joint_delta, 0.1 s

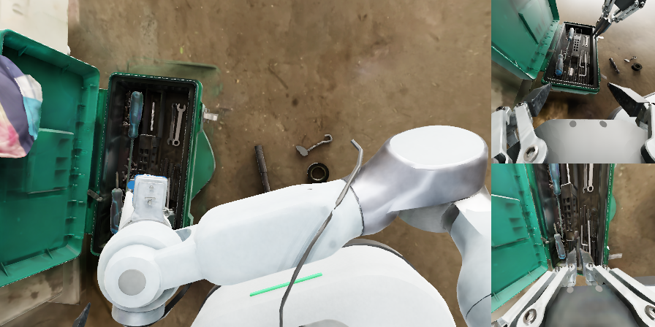R joints -28 83 -48 105 120 22 77, 289 208 266, 20 38 -90, -42 -80 -43, 9. L joints 154 -67 -62 -124 -26 -11 23, 127 332 294, 72 -26 -64, -34 -94 0, 101. Camera 284 -100 849, 4 14 -99, -34 -93 -15

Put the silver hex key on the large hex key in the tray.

R540490484534530534512499
